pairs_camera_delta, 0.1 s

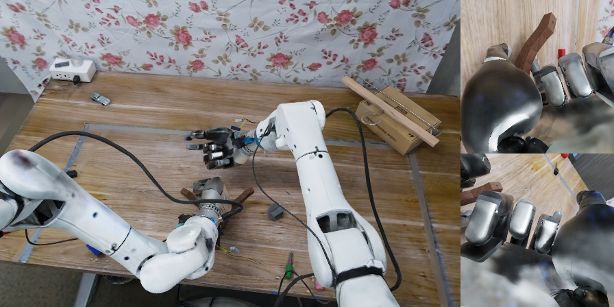R -108 -28 938, -97 -19 15, -2 -53 -85, 33, tips 30 -137 246, 30 -180 245, 29 -143 144, 51 -138 138, 63 -148 117. L -80 141 961, -58 10 81, 52 -72 46, 37, tips -45 146 230, -43 193 230, -14 157 133, 6 159 130, 23 168 117. Camera 891, 0 -60 -80

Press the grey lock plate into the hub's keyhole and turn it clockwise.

R: position x=+0 y=+0 z=+0 rotation rx=+0.1 ry=+0.0 rz=+0.0 grip=+2 thumb thumb_x=+0 thumb_y=+0 thumb_z=+0 index index_x=+0 index_y=+0 index_z=+0 | L: position x=+0 y=-4 z=-4 rotation rx=+0.3 ry=+0.2 rz=+0.0 grip=+3
